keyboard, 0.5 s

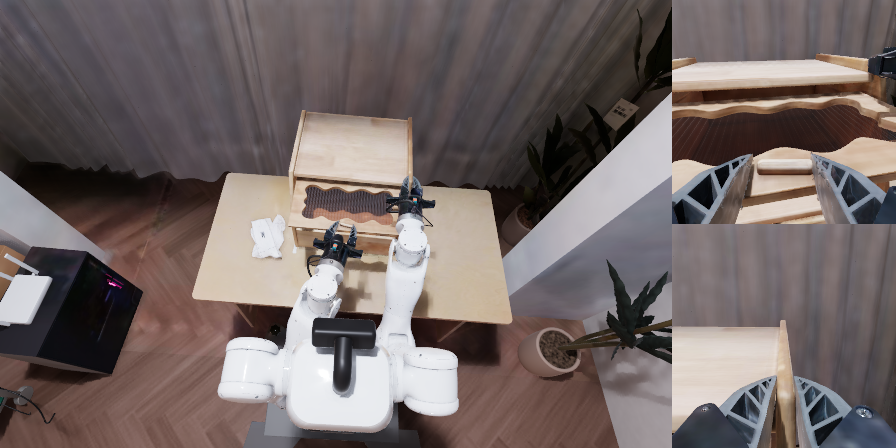R 249 901 679, 10 7 99, 100 -1 -10, 13. L 42 947 533, 27 21 94, 96 0 -28, 42. Camera 1286, 1 87 50, 100 -1 0

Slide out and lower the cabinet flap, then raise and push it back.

R> x13 L> d6 f2 w64 x42
